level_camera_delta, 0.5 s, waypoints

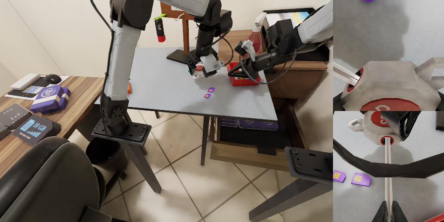R 217 381 530, -77 54 34, 41 0 91, 6. L 93 381 583, -9 97 21, -93 0 -37, 72. Camera 438, -10 73 68, 99 14 0

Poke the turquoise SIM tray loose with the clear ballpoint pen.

R527494486501499501494 L503499500501501499459
